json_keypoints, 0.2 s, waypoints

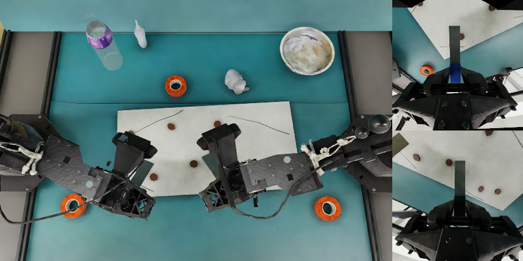R -100 -67 89, 1 10 -100, 46 -88 -8, 25. L -123 169 97, -3 -1 -100, -38 -92 2, 27. Camera -172 3 792, 29 1 -96, 0 -100 -1
{"right": {"points": [-101.2, -78.9, 208.4, -110.2, -47.5, 90.7, -89.1, -87.4, 87.1]}, "left": {"points": [-119.3, 170.4, 217.3, -131.7, 147.4, 97.9, -113.6, 190.8, 96.9]}}

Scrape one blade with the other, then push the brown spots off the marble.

{"right": {"points": [-84.7, -67.1, 207.7, -86.2, -53.0, 88.1, -80.5, -72.2, 87.4]}, "left": {"points": [-103.9, 173.5, 211.8, -110.9, 165.5, 91.9, -107.1, 185.1, 92.0]}}
